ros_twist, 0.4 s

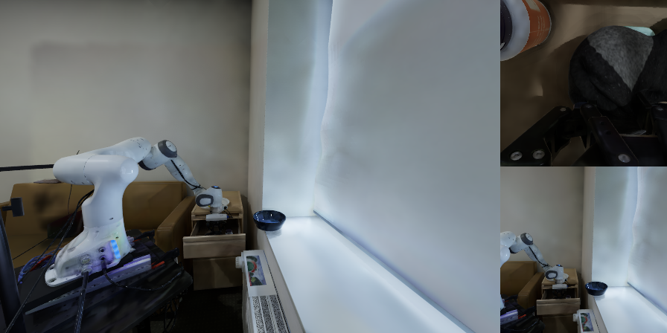R 592 66 67, -1 0 -100, -70 71 1, 41. Camera -118 -785 702, 78 61 -13, 62 -79 2

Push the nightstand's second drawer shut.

twist: {linear: {x: -0.001, y: -0.001, z: 0.010}, angular: {x: 0.00, y: 0.00, z: 0.00}}
gripper: {position: 0.045}
